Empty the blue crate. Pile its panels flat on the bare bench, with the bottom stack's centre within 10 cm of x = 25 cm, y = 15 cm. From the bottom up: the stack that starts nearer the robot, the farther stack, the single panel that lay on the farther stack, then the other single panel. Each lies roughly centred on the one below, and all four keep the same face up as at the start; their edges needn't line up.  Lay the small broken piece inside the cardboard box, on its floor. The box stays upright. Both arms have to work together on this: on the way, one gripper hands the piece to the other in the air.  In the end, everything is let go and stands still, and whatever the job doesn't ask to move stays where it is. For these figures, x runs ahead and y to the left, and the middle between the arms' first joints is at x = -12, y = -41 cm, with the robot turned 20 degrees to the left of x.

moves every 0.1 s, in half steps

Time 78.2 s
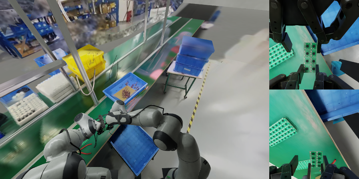C548 R434759358457588480543501410056e548649305 L425762351525596511544499410028e430623253

R503502493 L498492510
R503504493 L498494510
R503504493 L498494510
R503504493 L498494510
R503504493 L498494510
R503504493 L498494510
R525484503 L498494510
R547464513 L498494510
R584442518499498497532 L477496498500496500490
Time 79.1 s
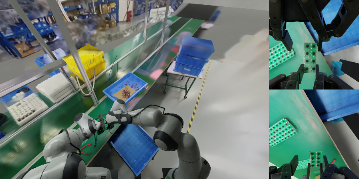C548 R436757359457588479543500410056e550647304 L425761351525596512544500410028e430624252

R616430520501498498532 L456500485499494502490
R647436501501496498532 L421504462497488501490
R665446481501496498518 L388506442497484501490
R667458466501496498505 L368508422497482503490
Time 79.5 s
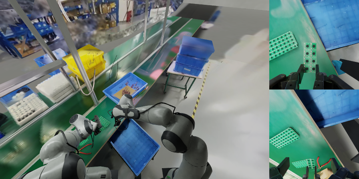C548 R453746363457588479543500410088e559639299 L415761349524596513551499414028e430624251

R661464459 L362508408498482504490
R635474460 L367508400498482504490
R606482465 L374508396499482502490
R570492472 L380508393499482502490
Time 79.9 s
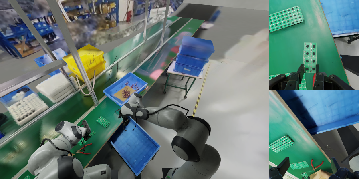C548 R470741360457588479544500410088e568631290 L394762336521596516562499422028e430624246

R542500480 L383510390498482504490
R525504485 L388510385498482504490
R516506490 L393510383498484504490
R515504491 L398510377497484503490
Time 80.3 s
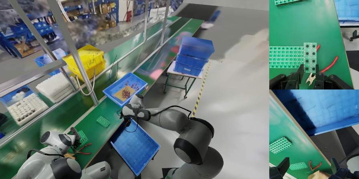C548 R473741359458588479544500410088e569630288 L377764321518597518571500430028e431625243

R514502493 L401510374497484503490
R511500494 L405508371497482503490
R511500494 L404506368497482503490
R511498496 L406506369497484503490
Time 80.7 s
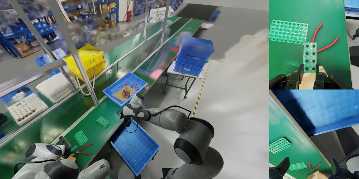C548 R473742358458588479544500410088e569630288 L365765306515597520579500439028e432625241

R511498496 L408508368495486502490
R508498497 L423510384493490501490
R506500496 L434512399491492500490e476498513
R506500496 L455516429491498500490e475498517
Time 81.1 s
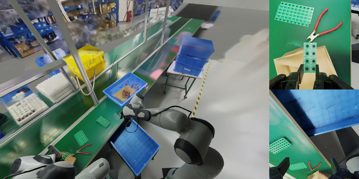C548 R473742358458588479544500410088e569630287 L354764291512597523585502447028e433625239

R506500496 L471516452489502499490
R506500496 L483516470489506499490
R506500496 L487514476489508499490
R506500496 L486514478489508499490
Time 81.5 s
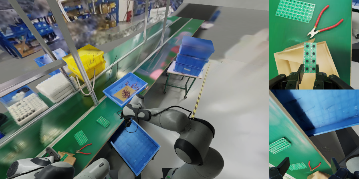C548 R474742358458588479544500410088e569630287 L352764288511597523586502449028e432626238

R503498497 L486514478489508499490
L486512478491508500490
L487512476491508500490
L487512476491508500490
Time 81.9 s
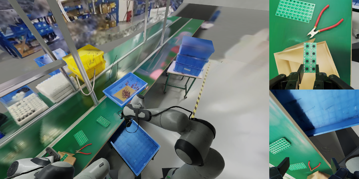C548 R474742358458588479544500410088e570629287 L352764288512597523586502449028e432626238

L487512476491508500490
L487512476491508500490
L487512476491508500490
L489512480492506499490
L491510485494504499490
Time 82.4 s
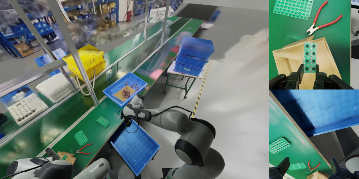C548 R474742358458588479545500410088e570629287 L351765286512597520585501447028e431625240

L494506493
L499504497
hold
hold
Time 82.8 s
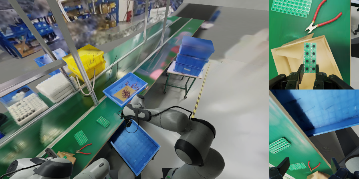C548 R474742358458588479545500410088e570629287 L350766285512597519584500446028e429625241

hold
L499518493
L500536485
L498560479
L496576480
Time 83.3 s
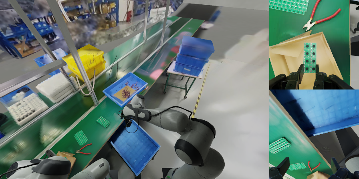C548 R474742358458588479545500410088e570629287 L350770282513597519583500445028e426625244

L499586488
L500590491
L499570493
L498562490495496502490
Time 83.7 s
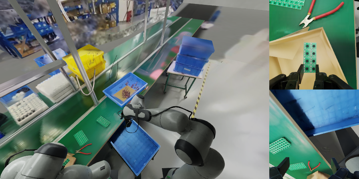C548 R474742358458588479545500410088e570629287 L351780282514597520583500444028e417625257

L493552492495496502490
L488548492497496503490
L489540491496496505490
L493538492497496503490
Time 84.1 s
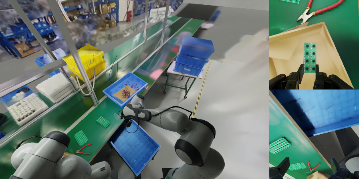C548 R474742358458588479545500410088e570629287 L351786282514597520583499444028e412627268

L494532493497494503490
L496528494498494504490
L495524491499494502490
L495524491501494503490
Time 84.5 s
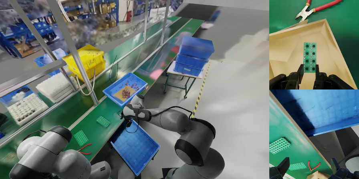C548 R474742358458588479545500410088e570629287 L350789282514597518583498444028e409629275

L495524491501494503490
L497522492501494503490
L500518491501494503490e482508505
L499514493501494503490e486504498
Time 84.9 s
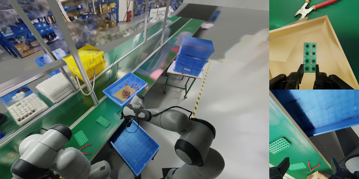C548 R474742358458588479545500410088e570629287 L350792282514597518583498444028e407631279

L499508493501492503490
L498506490501492503490
L498504490501494503490
L499504493501494503490
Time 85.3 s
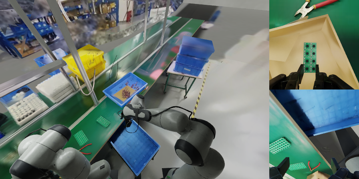C548 R474742358458588479545500410088e570629287 L350792282514597518583498444028e406631278

L499504493501494503490
L501504494501494503490
L501504492501494503490
L501504492501494503490
L501504492501494503490
L501504492501494503490
L501504492501494503490
L501504494501494503490
L502504495
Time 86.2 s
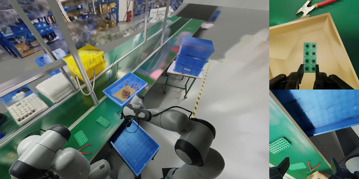C548 R474741358458588479545500410088e570629287 L349792282513597519584499446028e406631278

L506502496
L505502498499500502514
L505502498499500502512
L507502499499500502511
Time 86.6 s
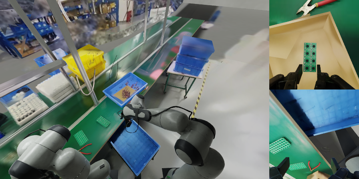C548 R474742358458588479545500410088e570629287 L349792281513597519584500446034e406631278

L507502499499500502505
L508502497
L510502498
L510502498
L510502498
L509502500
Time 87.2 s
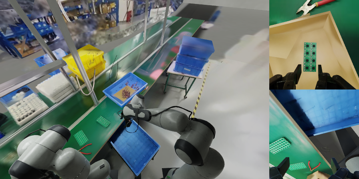C548 R474742358458588479544500410088e570630287 L349792281512597519584500446039e406631278

L509502500
L509502500
L506478501
L506454501
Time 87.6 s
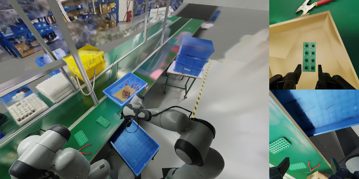C548 R474742358458588479544500410088e570630287 L349792280512598518584499445039e407631276

L506426501
L508402510
L516388523511494501500
L525384531515494500500
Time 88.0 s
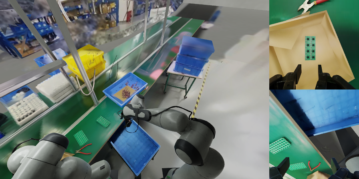C548 R474742358458588479544500410088e570630287 L347782278512599512583496445039e414627263

L528384530516494499500
L526386521513496500500
L520392514511496501540
L518400508506498501540
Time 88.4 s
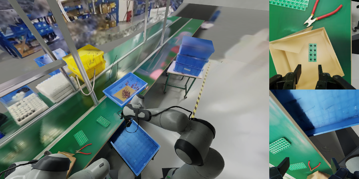C548 R474742358458588479544500410088e570630287 L348769281512598518584499445040e426625245

L518430504503498499540
L515458500501498498535
L514478498496498498522
L513490495495498498510
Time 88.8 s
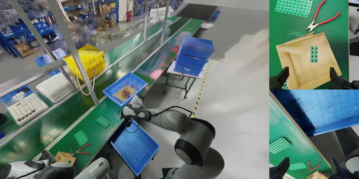C548 R474742358458588479544500410088e570630287 L348761282511597521584502445087e433626238

L514494493495498498500
L512494492495498498500
L513494491495498498500
L513494491495498498500
L513494491495498498500
L513494491495498498500
L513494491495498498500
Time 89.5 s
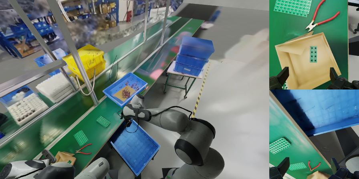C548 R474742358458588479544500410088e570630287 L349761282512597519584501445087e433626238

L511492494
L507492499
L504492502
L504494502
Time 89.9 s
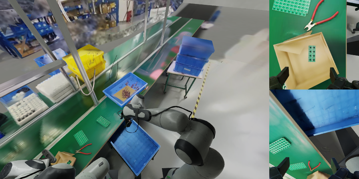C548 R474742358458588479544500410088e570630287 L349761281512598518584499446087e434626237

L504496500
L504498500
L504498500
L504498502
L504498502
L504498502
L504498502
L504498502
L504498502
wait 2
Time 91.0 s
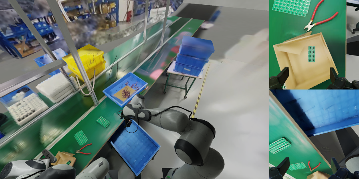C548 R474742358458588479544500410088e570630287 L350760281512598518584500446087e435626237

hold
hold
hold
hold
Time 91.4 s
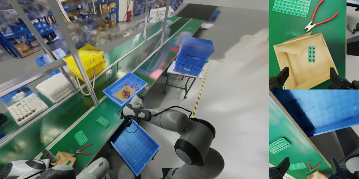C548 R474742358458588479544500410088e570630287 L350760281512597519584500446087e435626236

hold
hold
hold
hold
